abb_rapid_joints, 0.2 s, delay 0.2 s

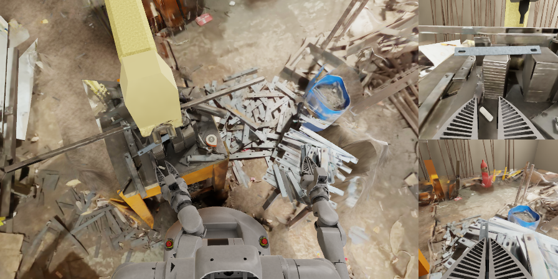R joints -90 -22 16 -116 28 -19 0, 467 -409 -36, 87 -6 -48, -7 -100 0, 2. L joints 91 -5 22 -130 1 20 44, 425 231 33, 80 43 -42, 48 -88 0, 33. Camera 28 34 1241, 39 0 -92, -2 -100 0
T_ROB_R: MoveAbsJ [-90.3,-22.3,16.5,-116.3,27.9,-19.0,-0.1], vmax, fine, tool0;
T_ROB_R: g_MoveTo 2.0;
T_ROB_L: MoveAbsJ [90.9,-5.4,22.0,-129.9,0.8,20.3,44.5], vmax, fine, tool0;
T_ROB_L: g_MoveTo 32.8;

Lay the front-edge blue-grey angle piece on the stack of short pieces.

T_ROB_R: MoveAbsJ [-85.8,-23.6,19.4,-107.2,28.9,-16.2,3.1], vmax, fine, tool0;
T_ROB_R: g_MoveTo 0.6;
T_ROB_L: MoveAbsJ [91.0,-5.4,21.9,-129.9,0.9,20.2,44.5], vmax, fine, tool0;
T_ROB_L: g_MoveTo 34.2;
